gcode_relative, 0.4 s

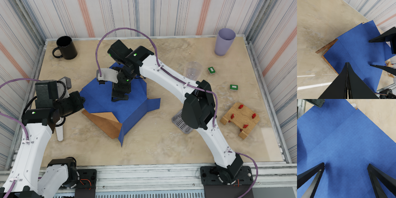R 318 132 159, -1 50 -86, 100 3 1, 90. L 265 250 179, 64 -34 -69, 10 -85 51, 0. Camera -169 -2 936, 50 0 -87, -2 -100 -1

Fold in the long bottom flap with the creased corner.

T1 G91 G1 X0.0 Y0.0 Z0.0 A0.0 B0.0 C0.0 S90.9
T2 G91 G1 X-1.7 Y2.6 Z-13.4 A0.2 B-0.8 C0.1 S0.0
